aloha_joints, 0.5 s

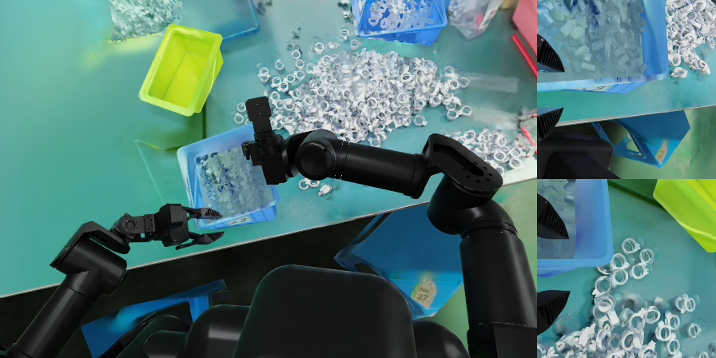R joints -68 -8 83 -88 -118 23 -65, 472 161 78, 49 30 -82, 32 -94 -14, 54. L joints 63 60 38 -132 21 12 -54, 250 263 58, 17 -67 -72, -97 -23 -1, 37. Camera 129 3 909, 28 15 -95, 5 -99 -14
[1.100, 1.040, 0.670, -2.305, 0.363, 0.217, -0.937, 0.39, -1.183, -0.146, 1.449, -1.540, -2.056, 0.394, -1.136, 0.57]

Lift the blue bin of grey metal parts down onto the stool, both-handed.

[1.102, 1.015, 0.664, -2.327, 0.380, 0.263, -0.904, 0.00, -1.168, -0.112, 1.482, -1.463, -2.018, 0.389, -1.079, 0.10]
